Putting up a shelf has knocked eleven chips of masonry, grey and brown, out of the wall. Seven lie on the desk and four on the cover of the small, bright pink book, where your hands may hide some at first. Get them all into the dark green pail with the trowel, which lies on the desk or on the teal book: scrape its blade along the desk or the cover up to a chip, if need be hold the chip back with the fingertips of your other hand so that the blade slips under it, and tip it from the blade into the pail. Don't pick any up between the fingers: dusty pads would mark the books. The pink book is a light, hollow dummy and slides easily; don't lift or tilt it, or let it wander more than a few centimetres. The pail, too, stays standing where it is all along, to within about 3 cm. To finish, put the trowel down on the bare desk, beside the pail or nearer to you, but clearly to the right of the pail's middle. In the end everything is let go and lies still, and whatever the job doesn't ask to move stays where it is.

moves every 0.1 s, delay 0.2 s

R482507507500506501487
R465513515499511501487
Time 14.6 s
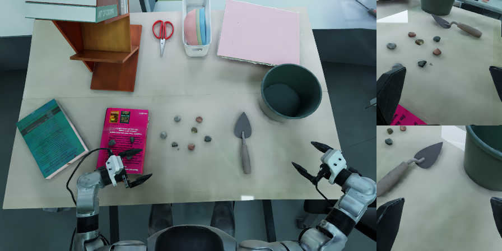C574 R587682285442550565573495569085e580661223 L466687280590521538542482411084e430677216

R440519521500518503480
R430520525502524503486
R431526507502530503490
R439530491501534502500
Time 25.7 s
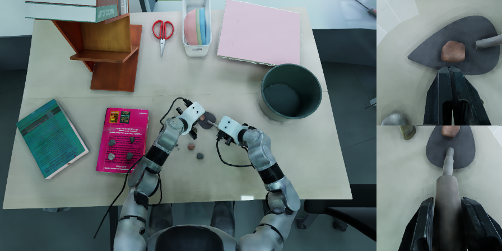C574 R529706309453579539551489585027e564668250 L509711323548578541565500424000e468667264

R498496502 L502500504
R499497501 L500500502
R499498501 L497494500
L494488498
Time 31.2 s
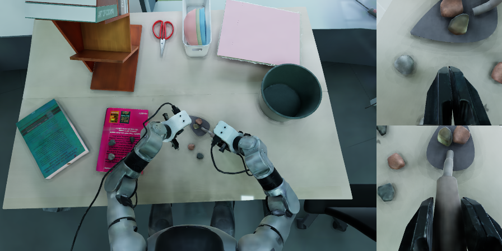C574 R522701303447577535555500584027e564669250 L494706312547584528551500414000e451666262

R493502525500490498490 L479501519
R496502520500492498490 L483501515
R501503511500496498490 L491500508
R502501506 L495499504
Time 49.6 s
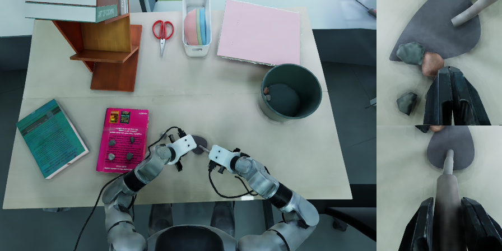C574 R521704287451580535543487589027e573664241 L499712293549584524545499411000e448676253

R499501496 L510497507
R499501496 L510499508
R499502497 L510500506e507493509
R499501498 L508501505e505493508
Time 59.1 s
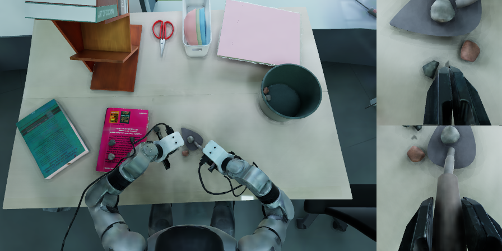C574 R516701286454579540565499576027e563675245 L489707294549584523544499410000e439668253

R506501502 L500498501
R505502501 L500498501
R505502501 L500498501
R504502500 L500498501
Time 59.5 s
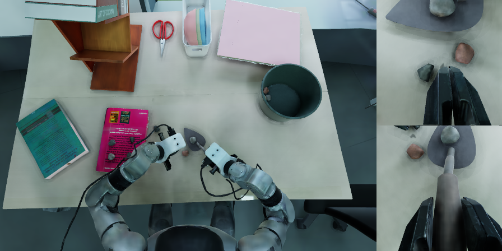C574 R517700285455578543566497575027e563675243 L490707293550584523542499409000e439669253

R503502500 L501498501
R502501500 L501498501
hold
hold
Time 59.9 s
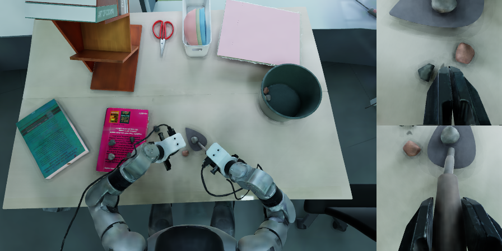C574 R518700285456579543567497574027e564675243 L490707293550584523542499409000e439668253

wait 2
R504502499501490499490 L504502488502491496500
R509504499501480498490 L508504476504481493500
R509509500504483495490 L508506481504484494500
R494510498504489498490 L502505497505491498500
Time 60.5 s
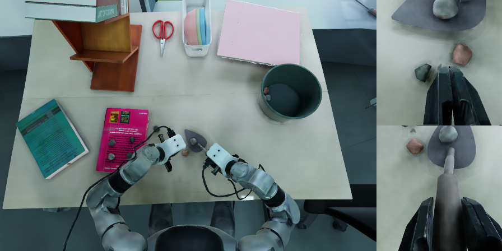C574 R520701285455580540562496578027e567672242 L492708290551582526548498412000e439671251

R490510497504496497490 L497510505503497502500
R493509498505500495490 L500513502
R492506496504501496490 L500511501e496497500
R492503494503501497490 L499508499e496496501
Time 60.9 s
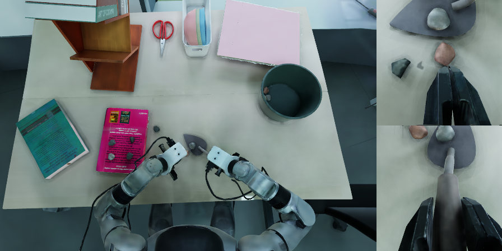C574 R519704284454580537552491585027e571667241 L493710287552579534557499418000e441679244

R490501492 L500505497
R488501489e493504505 L502503496
R489500491e496501505 L501503497
R491500492 L500503498
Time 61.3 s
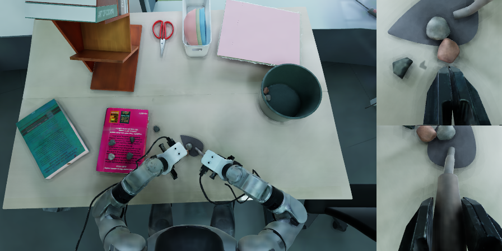C574 R516705283457580541553486584027e568671242 L493712288550579535557500418000e440678244

R494501494 L501501499
R496501496 L502498500
R498500497e504493503 L503497501
R498500498e505491503 L504499502
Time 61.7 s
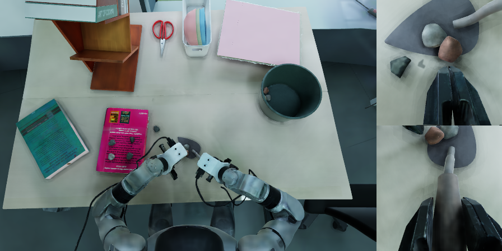C574 R514705281458581541553486583027e567671243 L493712288550579535557500418000e440678244

R498500498 L504499503
R497500499 L503500503e499495505
L502501501e498495504
L503501498
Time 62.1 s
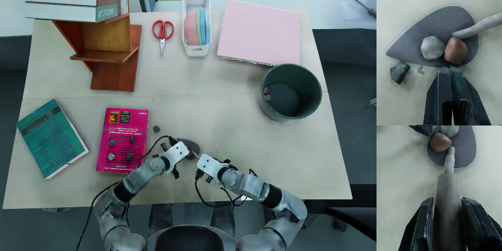C574 R513705280457581540552486584027e568669244 L494711289550579535557500418000e441678246

L499495497
L496489496
R502496502498500503490e507489500 L491483494
R504493502497500505490e510486499 L489481493
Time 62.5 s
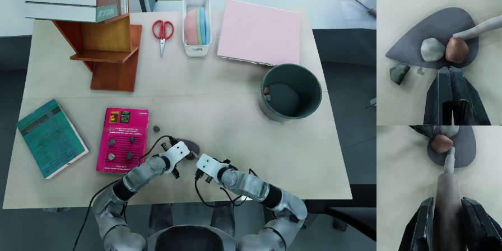C574 R513705280457581540552487584027e568669244 L495711288550580534557500418000e441677247

R505490504495500508490 L485488499
R502487504493499510490 L483495506500499499500e482484496
R505488517495493506490 L481500515501498498500e481482496
R506491528498486503490 L482502519501498496500
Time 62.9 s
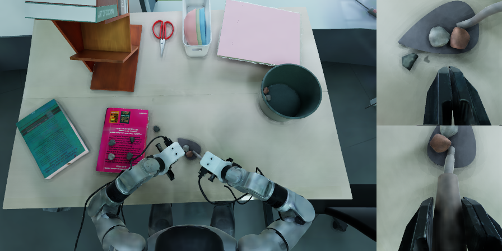C574 R515703280452580536553494585027e571664244 L490706288549580535557501418000e437674246

R508496534501482499490 L487502519501498496500
R510501532501481497490 L487501519503498498500
R508503520501488497490 L492501512
R505503510501495498490 L494500507
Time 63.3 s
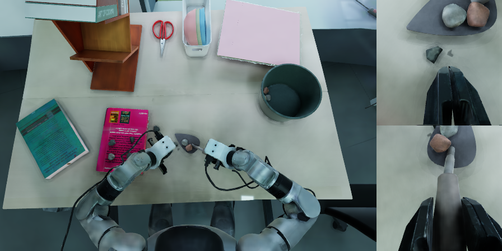C574 R516700289443579524538499592027e572659248 L484707293552578536559498419000e432669245

R501501501 L497500503
R500498502 L497499503
R500498503 L497499503
R500498503 L497500502
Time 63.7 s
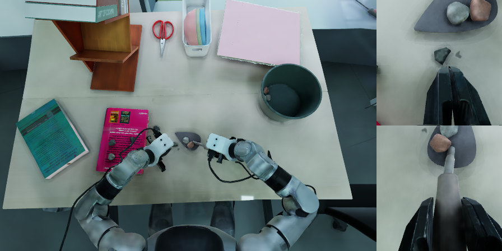C574 R518701292443580520531498595027e571657250 L484707294552577537559498419000e432669245

R500498503 L497499502
R500498502 L498499501
R500498501
R499498501
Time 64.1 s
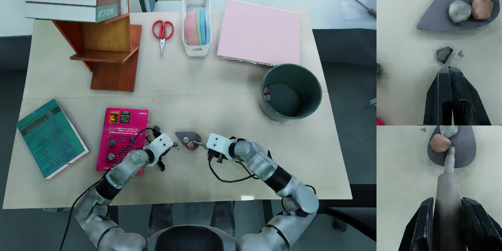C574 R518701292444580520531498595027e571657250 L483707295552577537559499420000e432669245

hold
hold
hold
hold
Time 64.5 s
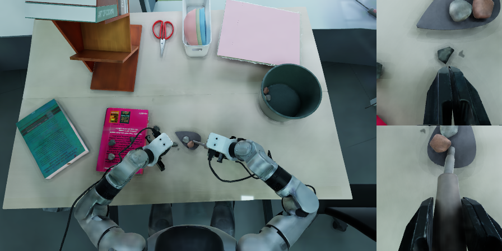C574 R518701292443580521531498595027e570657250 L483707295552577538560499420000e432669245

R498504498501500497490 L501506501
R497508497503500494490 L501511502
R495512494504499492490 L502516503
R495514492504499491490 L502519502
R494510491503500494490 L501513501
R492507490501500497490 L501507500
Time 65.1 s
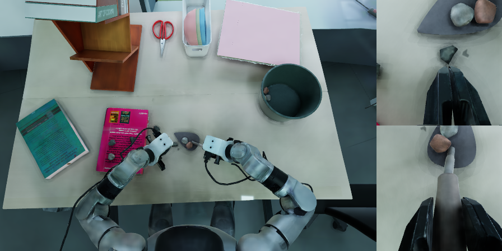C574 R516702292447582523531493595027e570658251 L483709296551577538560500420000e432670245

R492504490 L501503499
R490503489 L501503499
R492503490 L502502499
R493502492 L501502499
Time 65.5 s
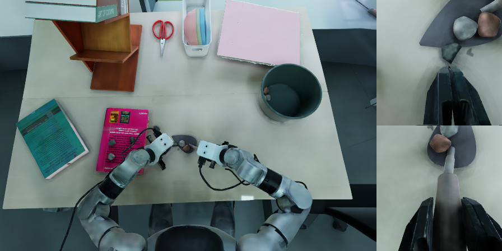C574 R513704289451583526530488595027e568660252 L483712296551577539560500420000e433671244

R496502494 L502500499
R498503495 L502498500
R499503496 L503497501
R499503496 L504497502
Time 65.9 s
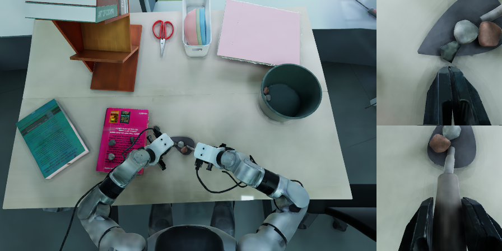C574 R511704288451583527531488594027e567661252 L483712296551577538560500420000e433671244

R499503496 L505498502
R499503496 L504499502
R499503496 L503500501
R499502496 L503500500
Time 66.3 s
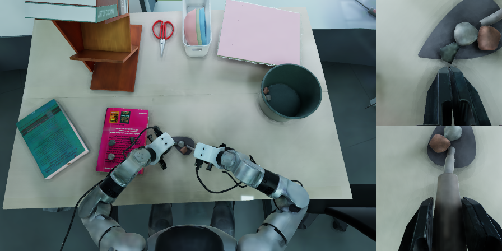C574 R511704288452583527531488594027e567661252 L484712297551577538560500420000e434671245

R499502497 L500494498
R499501497 L498489496
R499501497 L495483493
L493479493
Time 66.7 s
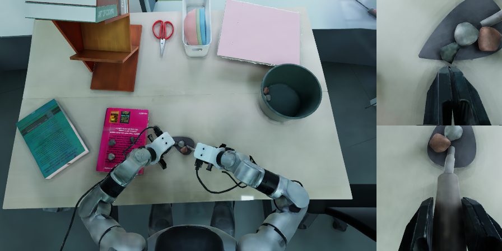C574 R511704288452583527531488594027e567661252 L484712297551577538560500420000e434671246

R502500502 L495485495
R502500502 L499491497
R502500502 L501496499
R501500502 L501498499
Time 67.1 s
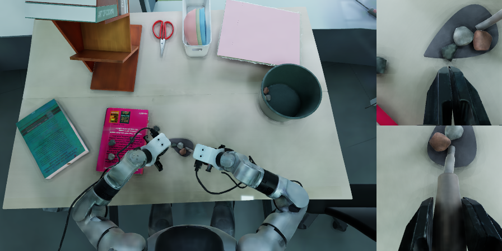C574 R510705287451583525530489595027e567661252 L481706295551577538559500420000e431668244

L501498500
L501498500
hold
hold
hold
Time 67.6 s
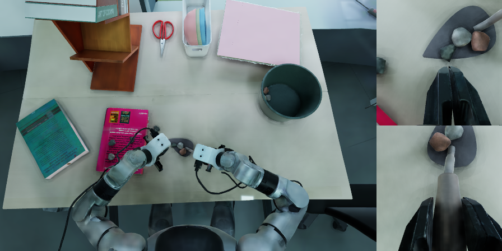C574 R510705287451583525530489595027e567661252 L481706295551577538559500420000e431668244

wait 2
R503495502497500503490
R505491504493499507490
R509482507490500510490
R509474511491501512490
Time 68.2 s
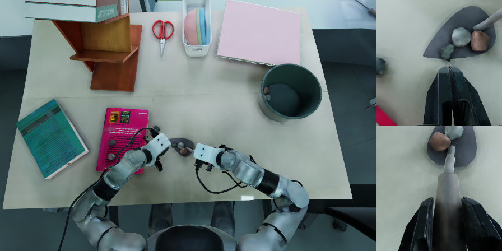C574 R511704287450584523530492595027e567660252 L481706295552577538559499420000e431668244

R518464514495507510490
R527459515498512507490
R543450518501521505490 L495497506497494503500
R553445519501527504490 L490495511494488505500
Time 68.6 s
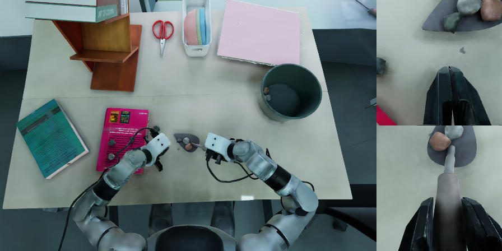C574 R518697290444581518536504593027e571655250 L481706295552577538559499420000e431668245

R561443521502531504490 L482495518489480508500
R566445521502534503490 L476497520485475509500
R567455523502534503490 L474499522483473510500
R566466522501532502490 L470503520482472511500
